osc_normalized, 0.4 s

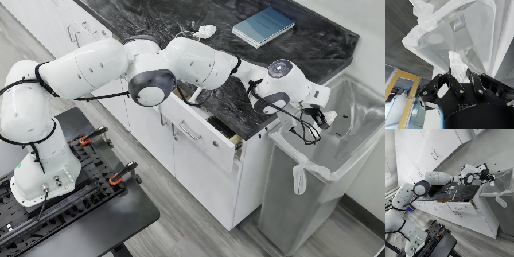R 810 -414 -7, 54 -27 -80, 44 90 0, 48. Camera -106 -845 1008, 40 51 -76, 79 -62 0

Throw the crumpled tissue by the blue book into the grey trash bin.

[0.006, -0.005, -0.007, -0.001, -0.004, 0.002, -0.99]
